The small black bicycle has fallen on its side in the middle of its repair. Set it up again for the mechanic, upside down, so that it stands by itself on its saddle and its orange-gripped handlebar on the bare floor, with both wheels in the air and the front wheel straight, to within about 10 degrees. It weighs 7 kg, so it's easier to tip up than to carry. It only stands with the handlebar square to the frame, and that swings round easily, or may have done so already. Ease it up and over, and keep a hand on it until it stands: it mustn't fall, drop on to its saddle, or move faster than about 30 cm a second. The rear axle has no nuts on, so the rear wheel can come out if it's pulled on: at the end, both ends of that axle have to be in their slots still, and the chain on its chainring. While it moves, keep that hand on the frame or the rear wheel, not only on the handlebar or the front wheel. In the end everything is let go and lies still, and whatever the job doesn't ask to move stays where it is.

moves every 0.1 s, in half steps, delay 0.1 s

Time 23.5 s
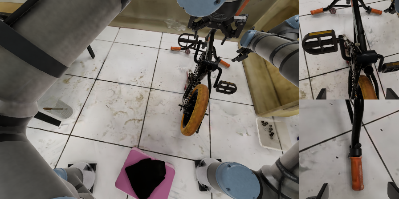C563 R648658413476593528557490581088 L552574347521595524589491456088

L499496498
hold
hold
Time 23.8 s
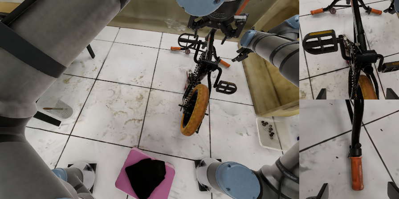C563 R648658413476593528557490581088 L552574347521595525589491456088

hold
hold
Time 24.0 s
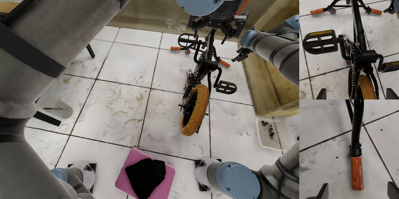C563 R648658413476593528557490581088 L552574347522595525589491456088

hold
hold
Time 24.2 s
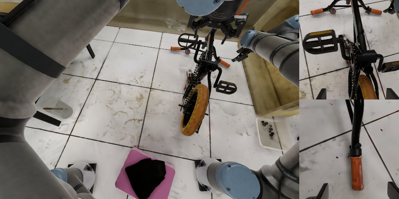C563 R648658413476593528557490581088 L552574347522595525589491456088

hold
hold
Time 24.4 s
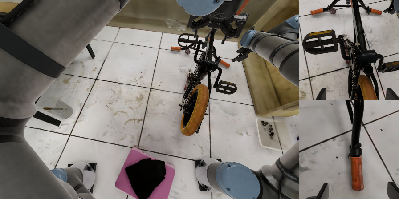C563 R648658413476593528557490581088 L552574347522595525589491456088

hold
hold
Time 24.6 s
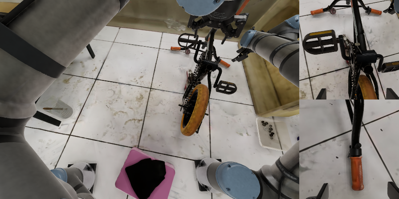C563 R648658413476593528557490581088 L552574347522594525589491456088

hold
hold
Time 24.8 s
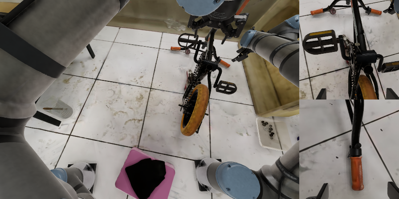C563 R648658413476593528557490581088 L552574347522594525589491456088

hold
hold
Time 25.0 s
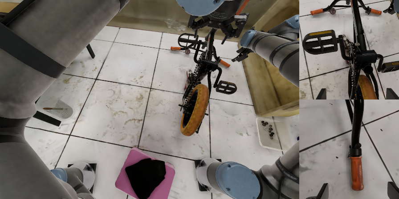C563 R648658413476593528557490581088 L552574347522594525589491456088

done
